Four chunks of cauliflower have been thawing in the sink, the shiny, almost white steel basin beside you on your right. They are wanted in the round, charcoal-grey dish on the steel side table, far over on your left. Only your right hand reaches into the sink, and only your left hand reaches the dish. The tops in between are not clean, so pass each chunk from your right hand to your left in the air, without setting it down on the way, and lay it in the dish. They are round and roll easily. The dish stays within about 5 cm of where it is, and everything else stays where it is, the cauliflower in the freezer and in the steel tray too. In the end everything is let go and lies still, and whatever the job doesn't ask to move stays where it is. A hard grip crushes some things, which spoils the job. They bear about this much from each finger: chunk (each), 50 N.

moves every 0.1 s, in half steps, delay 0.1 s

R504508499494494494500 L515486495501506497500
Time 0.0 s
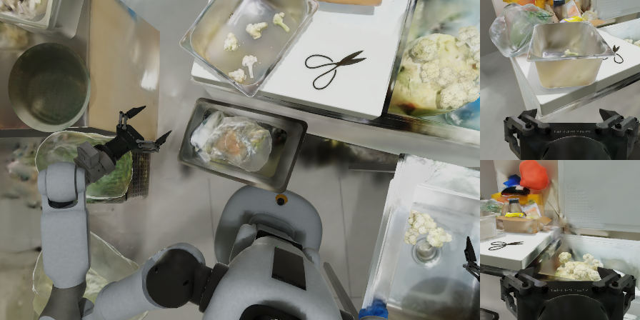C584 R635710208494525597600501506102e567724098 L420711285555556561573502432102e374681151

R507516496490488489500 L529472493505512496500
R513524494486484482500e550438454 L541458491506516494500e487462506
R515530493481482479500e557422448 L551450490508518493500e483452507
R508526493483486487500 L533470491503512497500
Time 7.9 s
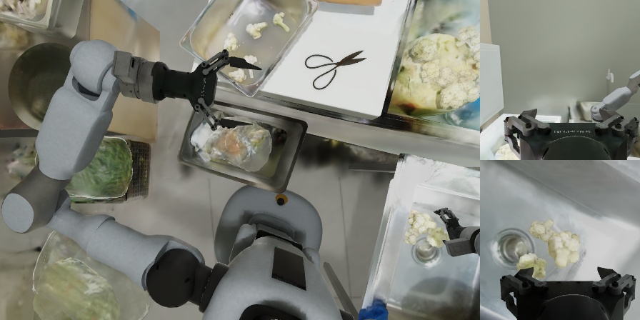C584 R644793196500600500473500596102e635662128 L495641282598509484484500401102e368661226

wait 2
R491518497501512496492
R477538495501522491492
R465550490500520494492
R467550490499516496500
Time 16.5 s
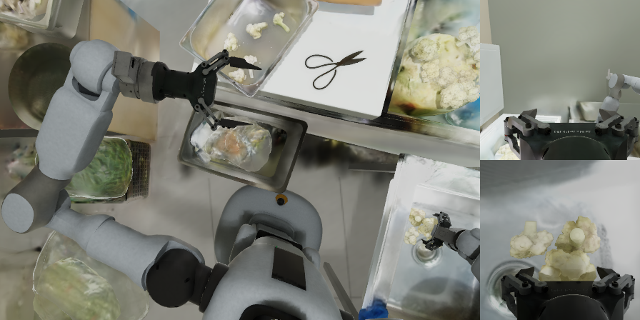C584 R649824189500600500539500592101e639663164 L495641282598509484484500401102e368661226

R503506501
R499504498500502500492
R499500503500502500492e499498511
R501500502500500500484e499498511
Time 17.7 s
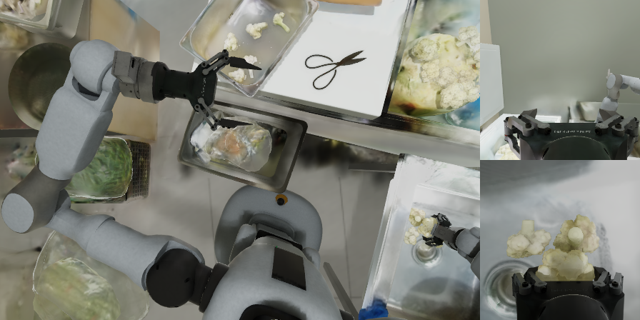C584 R650825190500600500539500592081e639663167 L495641282598509484484500401102e368661226

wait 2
R499492498
R499484498
R501466504
R501452508
R499426509e502446447
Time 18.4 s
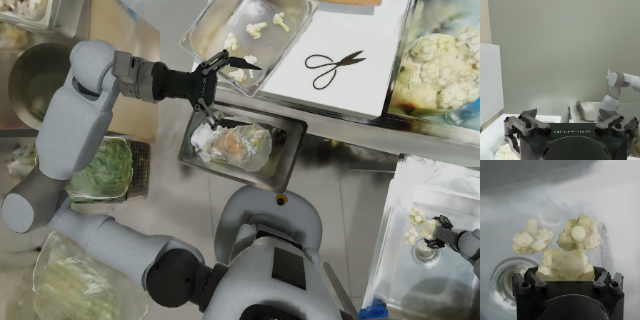C584 R650820189500600499539501592081e639659163 L495641282598509484484500401102e368661226

R499406509e498438421
R498404513
R495412516504500501490
R497448516
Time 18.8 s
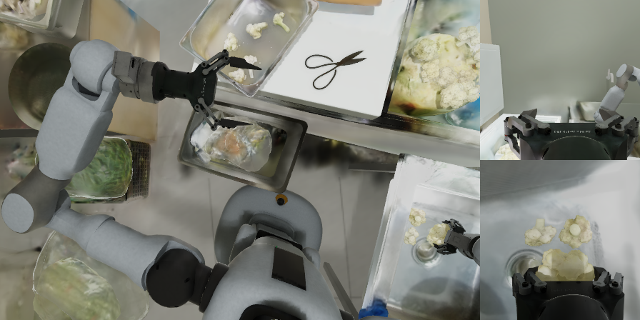C584 R650803188500600498538502592081e638650150 L495641282598509484484500401102e368661226

R499482515e496498476
R501498504e498504488
R500498506
R502496508
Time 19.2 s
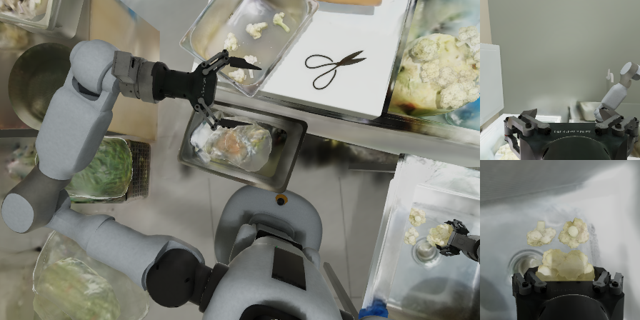C584 R649799189500600499539501592081e638648144 L495641282598509484484500401102e368661226

R502498508
R501500504
hold
R493466511506494500490
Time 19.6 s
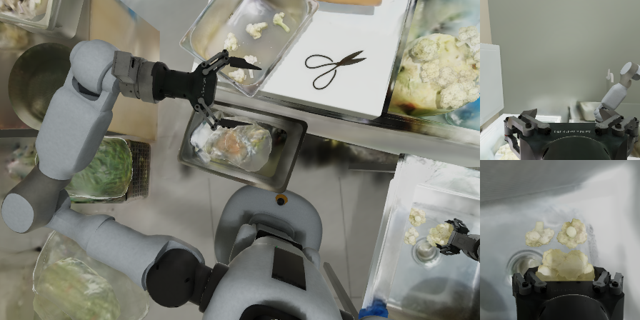C584 R649799189500600500538500592081e637646143 L495641282598509484484500401102e368661226

R485434518512488498490
R464412533517484501490
R454400534516480503490
R448400536514480506490
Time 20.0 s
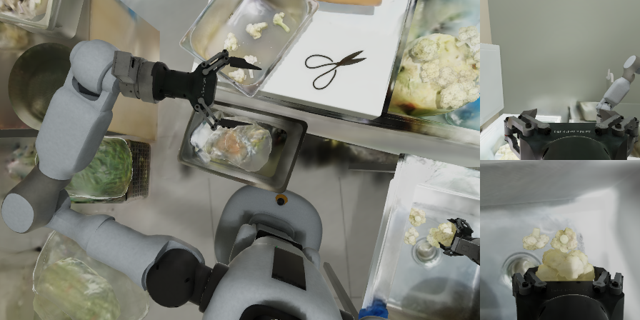C584 R645785194499600509530492595081e634635141 L495641282598509484484500401102e368661226

R443406537514480506490
R438410541514480506490
R434412544515480508490
R435414546515480508490e462448474
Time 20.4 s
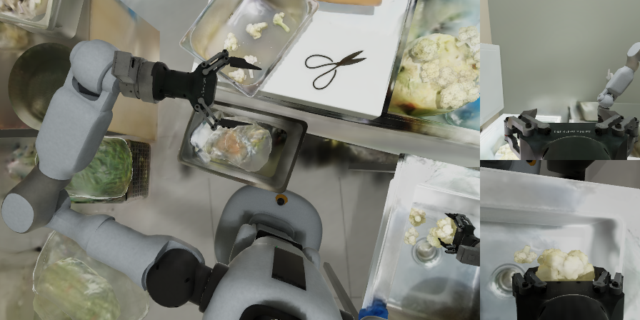C584 R633766203493598519516482597081e626617142 L495641282598509484484500401102e368661226

R435414546515480508490e463456470
R431416547515478508490
R431418547515478508490
R428418551515480508490
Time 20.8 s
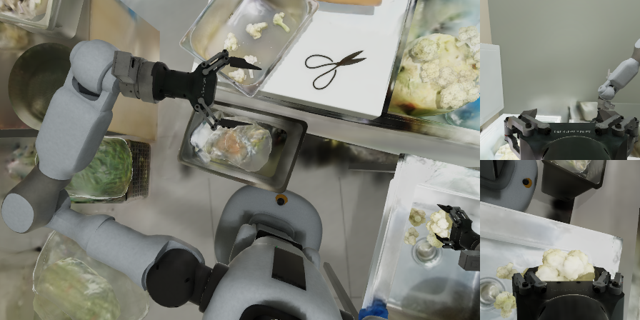C584 R619749212483595528502472596081e619608137 L495641282598509484484500401102e368661226

R429418552517480507490
R427420553518478509490
R428422551518480509490
R429422552517480507490e491506467
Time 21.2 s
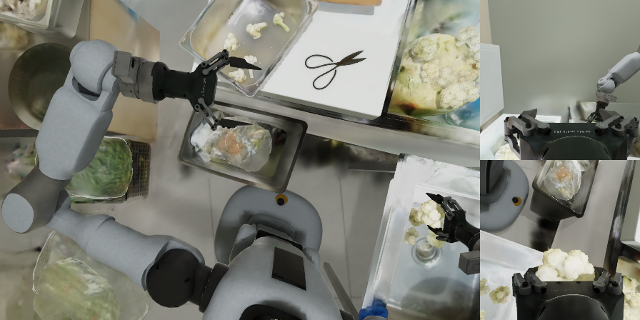C584 R605732223472589536491461591081e613604132 L495641282598509484484500401102e368661226

R426422551517480507490e500514468
R421420555520480510490
R422422552520480510490
R422424552520480508490
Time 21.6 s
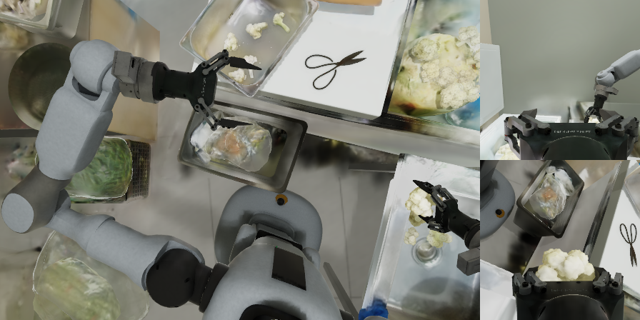C584 R590716233462582542481449584081e613605127 L495641282598509484484500401102e368661226

R422426551520480508490e529538491
R419426549518480511490e538548494
R419422554521480512490
R420424553522482510490
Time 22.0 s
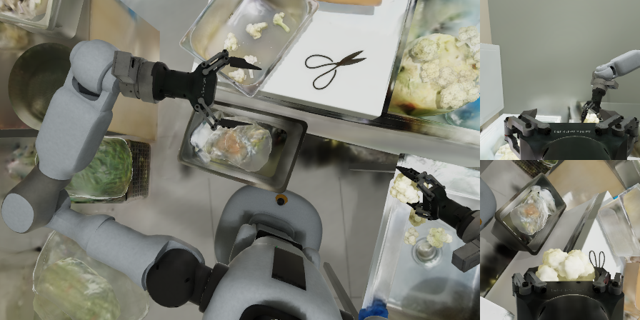C584 R573701243450573546474437573081e617611127 L495641282598509484484500401102e368661226

R420428551520482510490e534534527
R419428549521482512490e538536534
R420426551523482513490
R419428549523484512490
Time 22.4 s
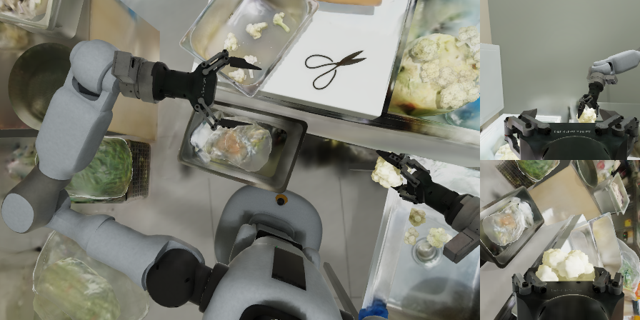C584 R557686253438561549471424558081e623616133 L495641282598509484484500401102e368661226

R419432547521484512490
R419432547521484512490e516504562
R419432547521484512490e517508566
R417428548522484516490
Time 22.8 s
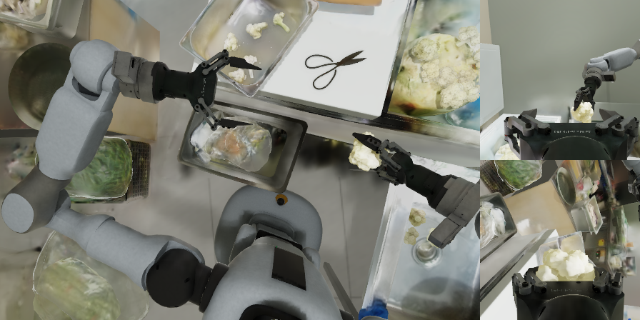C584 R540672263428548550472414542081e625614144 L495641282598509484484500401102e368661226

R416432546522486516490
R418436545524486515490
R415436544524486515490e499500580
R415436544523488518490e498508585
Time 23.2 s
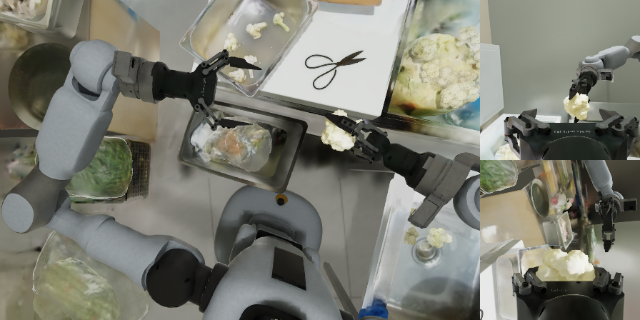C584 R523657273418530549479405523081e624612159 L495641282598509484484500401102e368661226

R413432543523488520490
R427446534518488515490
R440460528514492512490
R470478518509496508490e499512536
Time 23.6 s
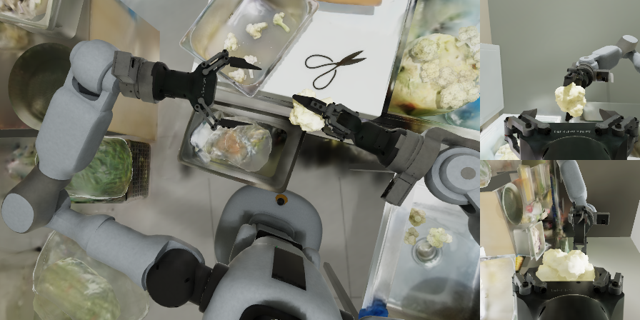C584 R506645280411512545490401507081e622612174 L495641282598509484484500401102e368661226

R491494505e504512513
R503496503
R503496501
R503496501
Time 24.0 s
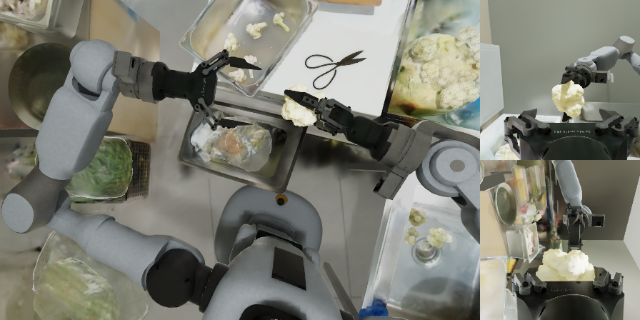C584 R504644281411510544492400505081e622613178 L495641282598509484484500401102e368661226

R501496502
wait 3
R486498502 L515498495500500500495
R470496505 L532498490500500500495
R463498503 L537500484
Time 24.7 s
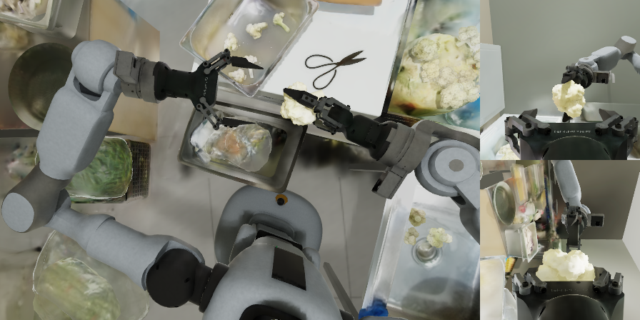C584 R502643282411509544492400504081e621612179 L496641282598509485485500401099e368661227

R470498504 L532502488
R476498504 L525502492
R480498502 L521502493
R484500503 L517502494
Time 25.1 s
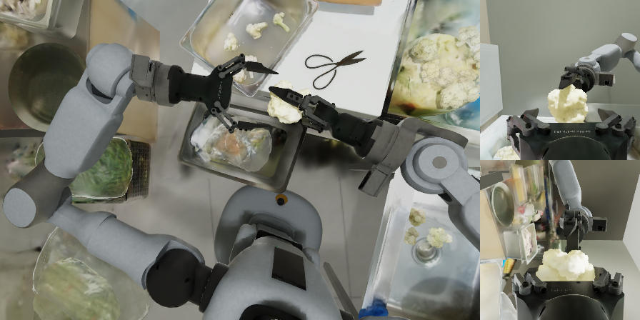C584 R497642283411509544492400504081e618610182 L502641280598509485485500401097e369660229

R486500502 L515502495
R488500502 L511502496
R490500501 L510504497
R492500501 L510504497
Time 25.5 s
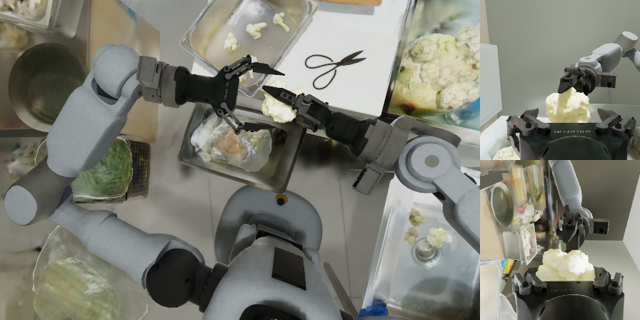C584 R494642283411509544492400504081e617609184 L505641280598509485484500401097e370660231

R490500503 L510504497
R490498503 L510504497
R494500500 L508502498500500500492
L504502499500500500492
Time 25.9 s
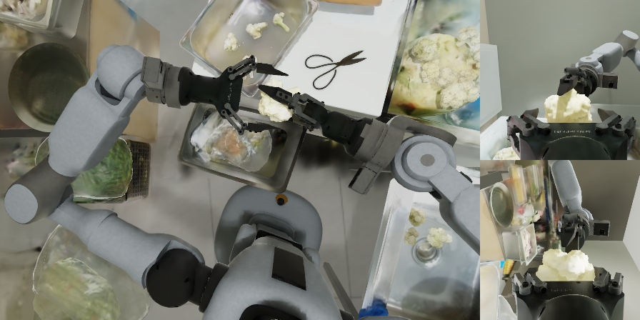C584 R493642283411509544492400504081e616609185 L507641279598509485485500401096e370660231

L502502499500500500484
L500502500500500500484
L500502500500500500484
L502502499500500500484
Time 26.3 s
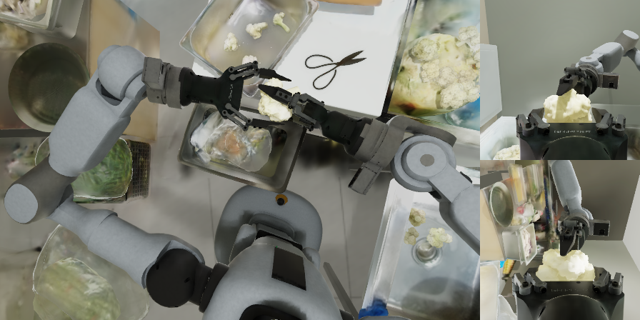C584 R493642284411509544492400504081e616609185 L507641279598509485485501401077e370660231

L500502500500500500484
L499502498500500500484
L499502498500502500492
L502502499500502500492
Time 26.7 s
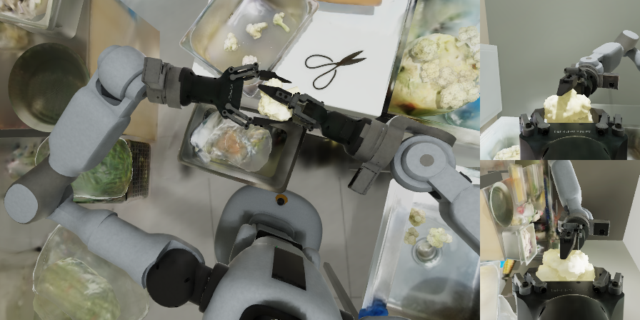C584 R493642283411509544492400504081e616609185 L507641279598509485485501401073e370660231

L502502499500500500492
hold
hold
hold
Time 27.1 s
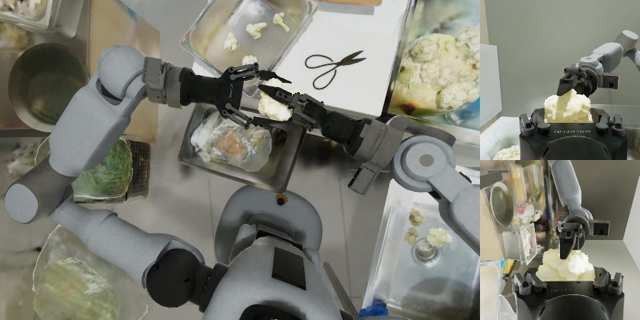C584 R493642284411509544492400505081e616609185 L507641279598508485484500401073e370660231

hold
R500498500500500500521
R502498499500500500521
R511498494499502498516 L490498503498498501490
R521502493497502497505 L479494507500494500490
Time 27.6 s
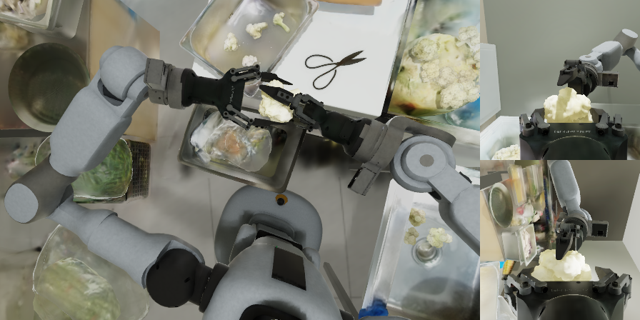C584 R493642283411509544492400505098e616609184 L507642279598509484484500401073e370660230

R543510484491506490500 L455498510501486502490
R562520476487508487500 L436504510501480504490
R566518470487508487500 L428506511503476501490
R543516484491506492500 L457500503503486501490
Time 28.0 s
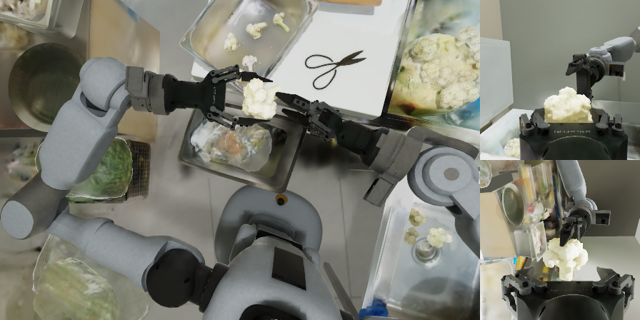C584 R501644279413518546485402512101e619608175 L497644281599511495495499400073e366662221

R536526486493506492500 L463514502501488502490
R544550481490506489500 L452528501501484502490
R552554479488508489500e526526462 L439538507501480502490
R534536487492506494500e520524477 L465524501501488502490
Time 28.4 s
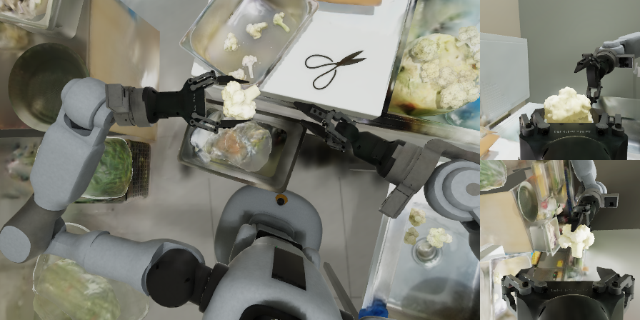C584 R510651275417528548479404519101e622610167 L487648282599513507507500400073e362665208

R533532485492504496500 L465524501499488503490
R544548480489506491500 L451534503499482504490
R551554477488508489500 L440540509499478504490
R532534483494504494500 L463524503500488500490
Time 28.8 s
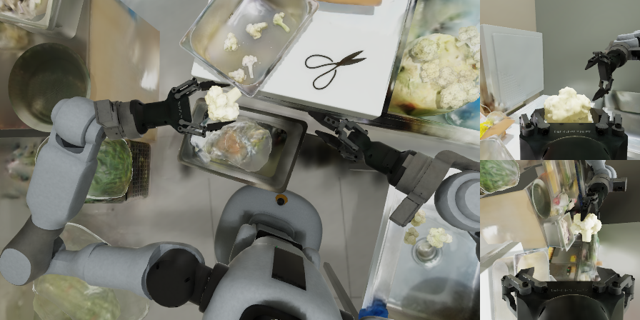C584 R518659272420535549475407526101e625614161 L478655283597516518518500402073e361667195

R536532482492506494500 L461522502498488501490
R547542476489508491500 L445528505499482503490
R555546474489508491500 L435532508499478504490
R536530482492506494500 L459520505499486503490
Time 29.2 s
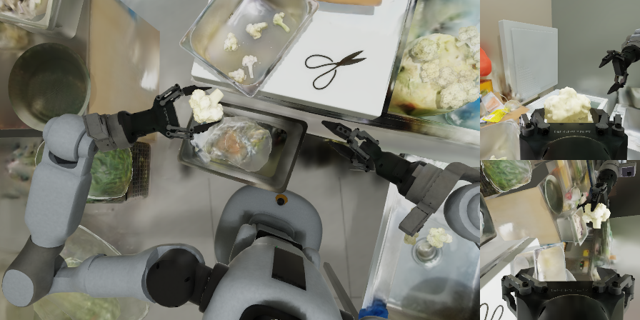C584 R526666267425543550471410533101e628617154 L468661283594518529529500404073e362668182

R536530482492506494500 L459518505499486503490
R548538474489508493500e517538463 L446526507499482503490
R556544471489510493500e519548456 L434530511499478503490
R536528482492506496500 L458518507498486501490
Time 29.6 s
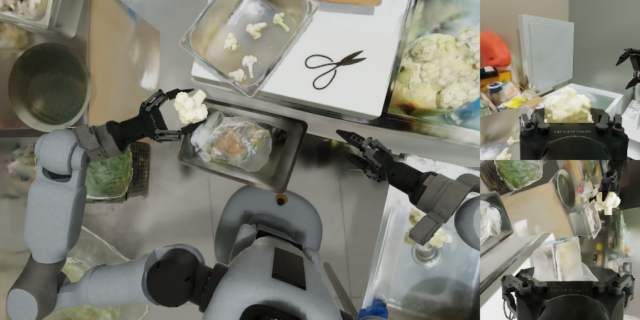C584 R535673263429550550468414541101e630622147 L458666285590520540540500409073e364669171

R536528480492504494500 L458518505498486501490
R546538474489506493500 L444526508499482503490
R553542470489510493500 L432530509499478503490
R536528480492506496500 L458518507499486503490
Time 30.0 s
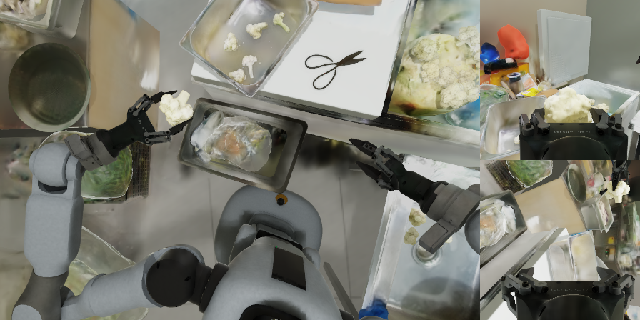C584 R543680258434557549466419548101e632629141 L448672286584522550551500414073e367670162

R534526481492506496500 L456518508499486503490
R548540474491508492500 L444524508499480503490
R553544470489510493500e510570461 L432530509497476503490
R531528479493506498500 L458520505498486501490
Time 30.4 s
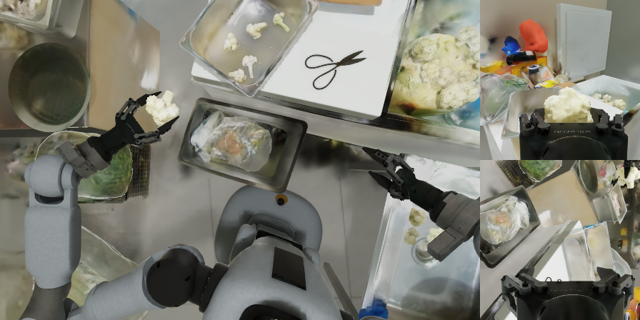C584 R552687253439563549465424554101e633637134 L437677287576525560561500421073e370670154

R531526479495506497500 L458518505498486501490e514512479
R545538471490508495500 L442526510499482503490
R549542469490508495500 L432528511499478503490
R532528481494506496500 L454516507498484501490
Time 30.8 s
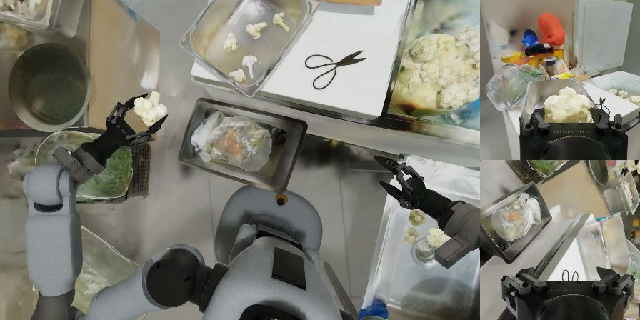C584 R561694248444568548465428560101e634650129 L427682289568527568570500429073e373671149

R532526481493506498500 L454516507498486501490
R544538473490508495500 L442524508498482501490
R551542471490510495500 L430532510496478501490
R532526481495506497500 L454520507498484501490
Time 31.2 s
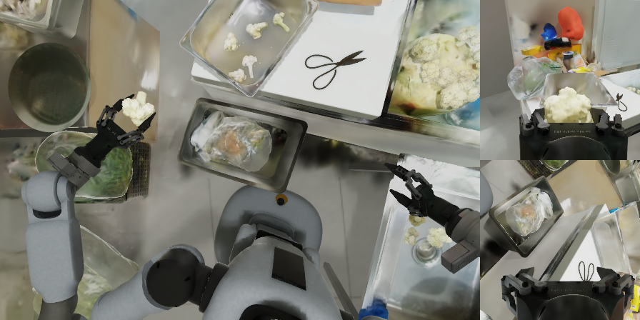C584 R569701242449573546465434566101e633663124 L417687290560529575578500438073e376672144

R530526482495506497500 L454520507498484501490
R544538473492508494500 L442526508499482503490
R547542470491510497500 L432528509497478503490
R531528479493508498500 L454516507498484501490
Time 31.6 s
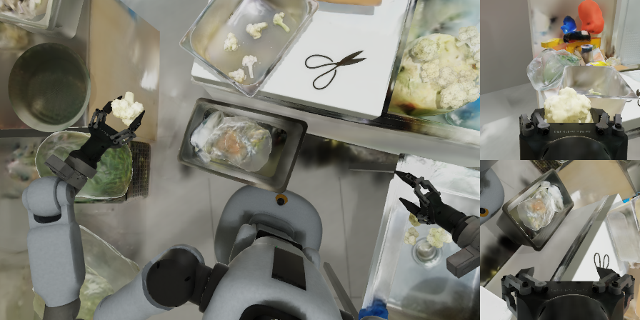C584 R577708237454577545466439571101e631676121 L406693292549532581585500448073e378672141

R532528481493508498500e485522480 L456518506498486501490e508514493
R544540473492508494500e481520473 L442526510498482501490
R552548466490510495500 L430530510498478501490
R532532477493508498500 L453518505498486501490
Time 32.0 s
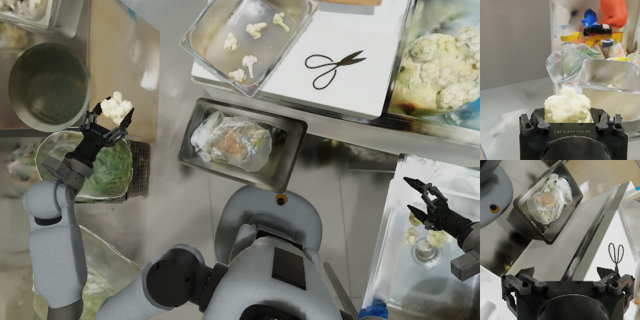C584 R585714233460581543468443576101e627683117 L396698294539534586591501458073e380674140

R533530479493508498500e486500475 L454518507497486499490
R545540471490508495500e484494469 L440524511498480501490
R552548464488510495500 L432530509496478501490
R532532477493508498500 L455520504497486499490
